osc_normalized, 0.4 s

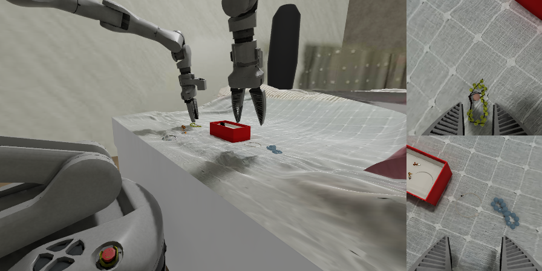R 609 -202 114, 27 10 -96, 35 -94 0, 73. L 678 261 51, 22 2 -98, -78 -59 -18, 40. Camera 119 -655 221, 54 81 -24, 83 -56 0

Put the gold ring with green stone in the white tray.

[0.000, 0.000, 0.000, 0.000, 0.000, 0.000, -0.22, -0.258, -0.116, 0.175, -0.026, 0.145, 0.159, 0.21]
